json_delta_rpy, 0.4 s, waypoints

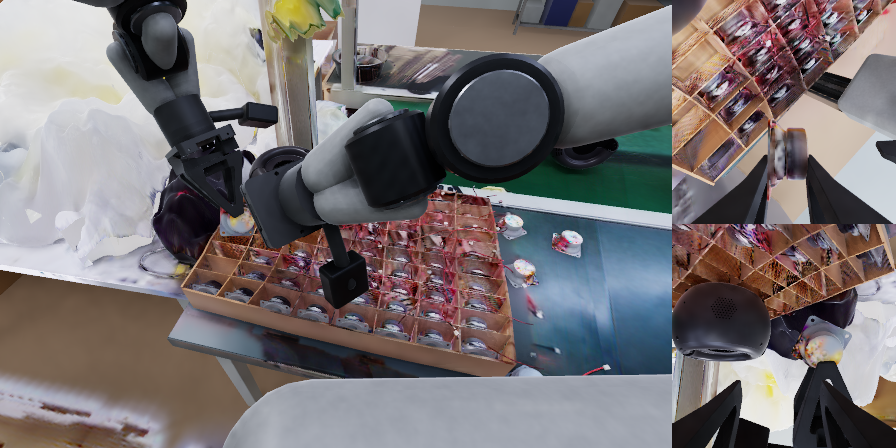R 347 125 196, 59 44 -68, -58 82 3, 49. L 373 194 170, -42 -37 -83, -63 -55 56, 22. Base. Camera 62 60 459, 70 0 -72, -1 -100 -1

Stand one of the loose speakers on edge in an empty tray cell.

{"right": {"position": {"x": 19.6, "y": -46.2, "z": 36.0}, "rotation": {"roll": -4.7, "pitch": 8.2, "yaw": -6.7}, "grip": 0.56}, "left": {"position": {"x": 0.6, "y": -0.3, "z": -0.2}, "rotation": {"roll": 0.4, "pitch": 0.5, "yaw": 0.1}, "grip": 0.11}, "base": {"forward": -0.5, "left": -0.3, "turn_left": 0.1}}
